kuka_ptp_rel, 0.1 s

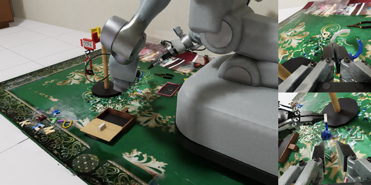R joints -67 39 -25 102 55 1 7, 334 -70 152, 59 57 -57, 46 -82 -35, 21. L joints 44 -51 44 -74 -20 -26 5, 398 -14 141, 46 -83 -31, -89 -41 -21, 4. Camera -365 993 696, 51 -71 -48, -81 -58 -1

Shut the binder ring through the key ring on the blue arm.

R: PTP_REL {A1 -0.45, A2 0.33, A3 0.11, A4 -0.42, A5 -2.38, A6 3.71, A7 -0.04}
R: GRIP(19.5)
L: PTP_REL {A1 -0.01, A2 0.87, A3 -1.01, A4 -0.80, A5 -3.47, A6 -0.09, A7 1.18}
L: GRIP(0.0)
